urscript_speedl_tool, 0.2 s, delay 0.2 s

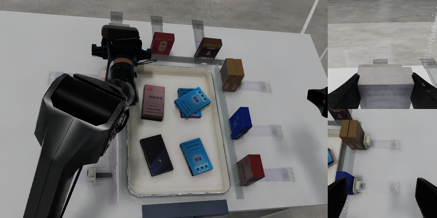R 457 468 324, -11 77 62, 99 2 14, 72. L 20 621 540, -6 24 97, 100 -1 6, 49. Camera 719, 19 87 46, 98 -21 0

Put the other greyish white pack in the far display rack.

speedl(in_tool([0.000, 0.000, 0.000, 0.00, 0.00, 0.00]), a=5) # right
rq_move(73) # right
speedl(in_tool([-0.004, 0.000, 0.000, 0.00, 0.00, 0.00]), a=5) # left
rq_move(140) # left
